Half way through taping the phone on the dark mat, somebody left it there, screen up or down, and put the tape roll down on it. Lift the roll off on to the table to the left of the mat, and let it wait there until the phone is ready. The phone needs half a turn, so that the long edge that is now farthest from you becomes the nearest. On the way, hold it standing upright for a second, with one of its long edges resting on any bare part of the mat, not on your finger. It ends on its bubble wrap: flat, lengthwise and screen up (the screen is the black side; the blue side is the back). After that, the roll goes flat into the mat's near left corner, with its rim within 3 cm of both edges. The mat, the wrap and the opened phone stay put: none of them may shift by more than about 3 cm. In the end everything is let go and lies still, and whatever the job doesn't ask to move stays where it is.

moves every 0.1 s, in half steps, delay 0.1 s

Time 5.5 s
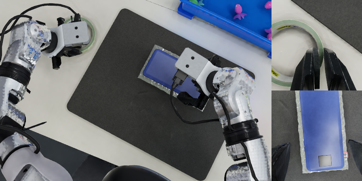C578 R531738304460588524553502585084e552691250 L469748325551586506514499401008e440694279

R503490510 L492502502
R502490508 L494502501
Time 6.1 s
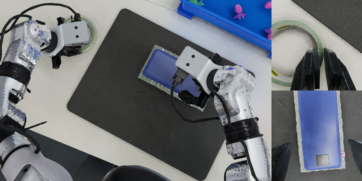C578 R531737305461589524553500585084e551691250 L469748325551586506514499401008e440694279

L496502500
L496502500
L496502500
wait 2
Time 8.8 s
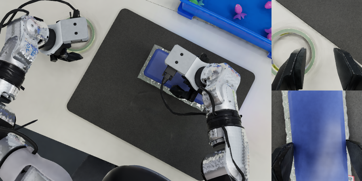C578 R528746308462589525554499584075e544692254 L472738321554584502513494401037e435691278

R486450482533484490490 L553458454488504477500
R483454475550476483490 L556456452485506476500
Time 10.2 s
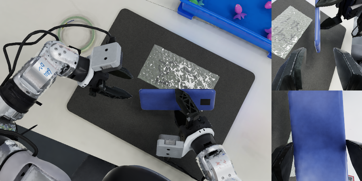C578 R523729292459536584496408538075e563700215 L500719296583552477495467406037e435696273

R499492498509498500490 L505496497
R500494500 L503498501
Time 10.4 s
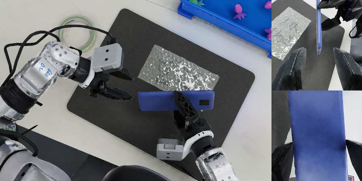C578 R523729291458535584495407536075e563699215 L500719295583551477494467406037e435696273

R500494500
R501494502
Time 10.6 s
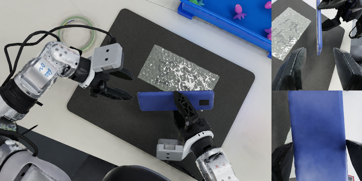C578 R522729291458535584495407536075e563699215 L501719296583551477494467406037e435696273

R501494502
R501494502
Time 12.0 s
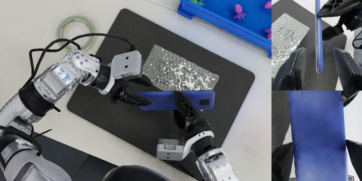C578 R523728291458533585495406535075e563700214 L513724292584549477494467406037e443702274

L520528492500502504462
L508516494500502504462
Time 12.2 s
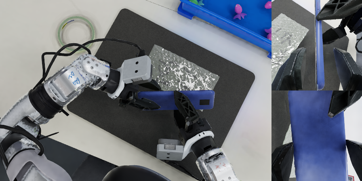C578 R523728291458533585495406535075e563700214 L516726291584550477494466406024e445704274

L501508497501502502476
L502504495500502500491
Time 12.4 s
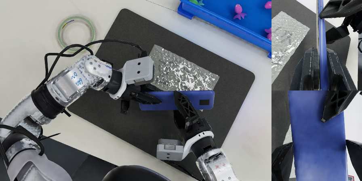C578 R523728291458533585495406535075e563700214 L516727291583551477495467406009e445704274

L502504495500502500491
L502504495500502500491
R500500500499500498514 L500502496
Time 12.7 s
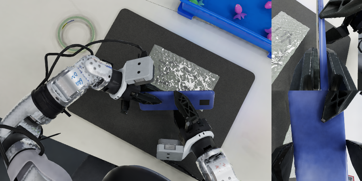C578 R523728291458533584495406535075e563700214 L516727291583551477495467406009e445704274

R500498500500500500510 L500502496
R500498500500500500508
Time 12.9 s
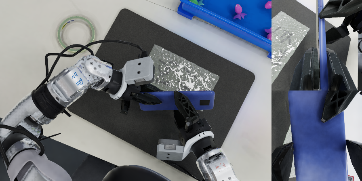C578 R523728291458533585495406535082e563700214 L516728291583551477494467406009e445704274

hold
hold
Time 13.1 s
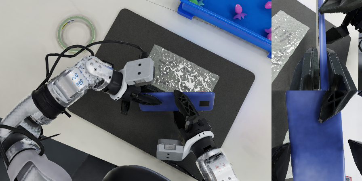C578 R523728291458533585495406534083e563700214 L516728291583551477494467406009e445704274

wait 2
R510494484
R518488466
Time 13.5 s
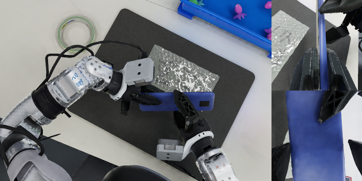C578 R523728291458533585495406535083e564699213 L516727291583551476494467406009e445704274

R524472456488504504500 L494504505510510502491
R523462454477508508500 L487510514517518502491
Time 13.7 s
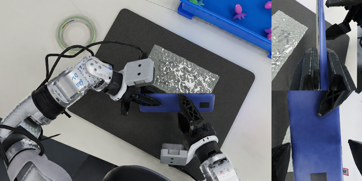C578 R526726287459534585494407535083e565696210 L515728290583551475492467406009e445704274

R520452474456516514500 L475518522531534504491
R517448489440522518500 L469524527542544503491
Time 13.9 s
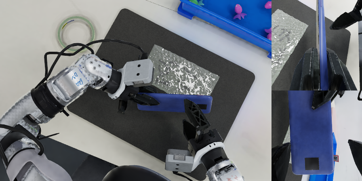C578 R528721284462542582498411545083e567692209 L513729291580553472485473405009e444702276

R512458505430526521500 L465528528547550503491
R514478509423530520500 L465532528545550504491
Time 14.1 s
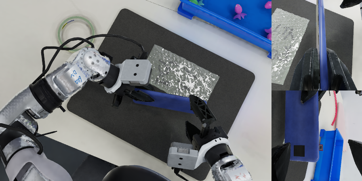C578 R529715286464554576506420559083e569690213 L510731293575558468471486405009e444700277

R510500515421532521500 L475540522533536503491
R514514518418532520500 L485546515520520503491
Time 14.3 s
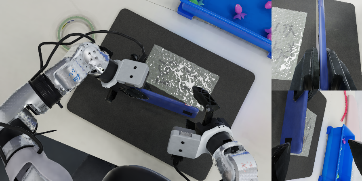C578 R528712288466566566515434574083e569689222 L508734295570562465458496409009e445700278

R519522519415534520500 L494540510510508502491
R517524520415534520500 L497526508
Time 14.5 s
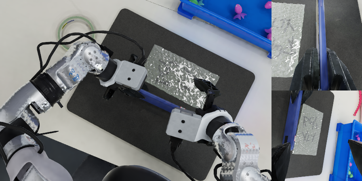C578 R529712291467578553524453585083e567686232 L507739295569563464456498410009e445700278

R515522519422534518500 L500512509
R516518518426532518500 L499510507
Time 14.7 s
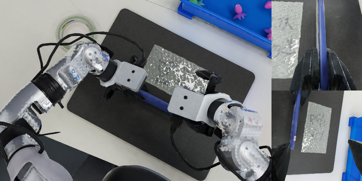C578 R529713293466586537534474590083e564682241 L507739295569563463453499412009e446701278

R515514512444524514500 L499510507
R514512509460518510500 L497510506
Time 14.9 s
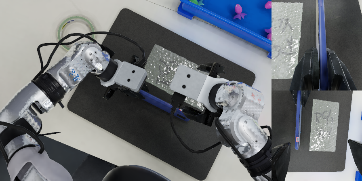C578 R530713295465590524542492591083e562679246 L508739295569563463453500412009e446701278

R510510502480510504500 L497510506
R507504501489506501500 L498510505
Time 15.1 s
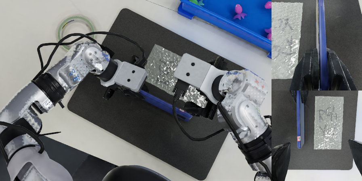C578 R531714295464591519545499590083e560678248 L508739295569563463453500412009e446701278

R504502500 L497510506
L497510506
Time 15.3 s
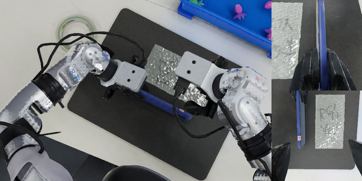C578 R531714295464592518545500589083e560678248 L508739295569563463453500412009e446701278

L497510506
L498508505
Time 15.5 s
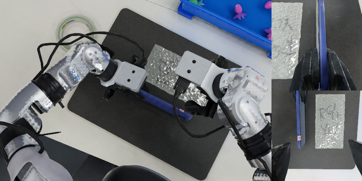C578 R531715295464592518545500589083e560678248 L508739295569563463453500412009e446701278

L498510505499494503491
L497510506499494503491
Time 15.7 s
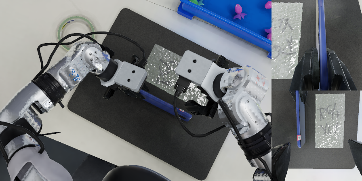C578 R531715295465592517546501589083e560678248 L508739295569563463453500412009e446701278

L497510506499494503491
L498508505
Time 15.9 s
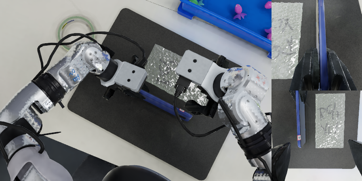C578 R531715295464592517546501589083e560678248 L508739295569563463453500412009e446701278

L498508505
L498508505
L497510506500496504491
L498494505
L497478506502496504491
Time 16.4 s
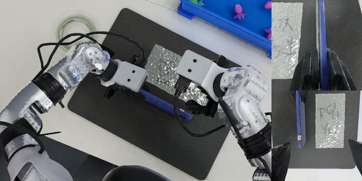C578 R531715295464592517546501589083e560678249 L508739296569563464454500411009e446701278

L501468506519496492491
L509462509535498481491
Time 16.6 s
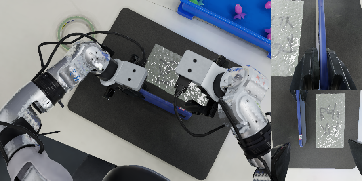C578 R531715295464592517546501589083e560678249 L507738296568565466455501411009e444700277

L521466514554500469491
L525470518567502465491
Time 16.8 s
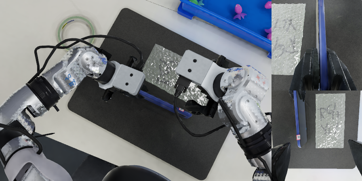C578 R531715295464592517546501589083e560678249 L508736296573564475457515411009e442700275

L525474518573502462491
L528474519574502461491
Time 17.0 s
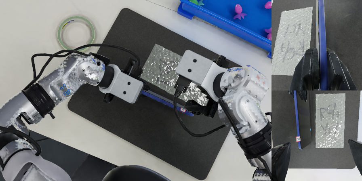C578 R531715295464592517546501589083e560678249 L509736297579560488459536416009e439701272

L527474517574502461491
Re505490497 L526474516575504463491
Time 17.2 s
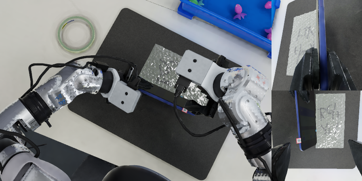C578 R531715295464592517546501589083e560677249 L511734299585553500465557426009e438703269

Re505490497 L524476515574504464491
L521480514574502464491
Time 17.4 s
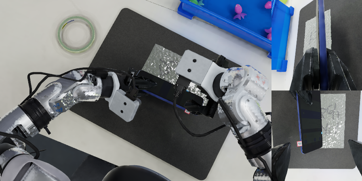C578 R531714295464592517546501589083e560677249 L514733300590542510471575441009e438705266

R500506500 L519482510572502465491
R498508501 L518484509570502466491
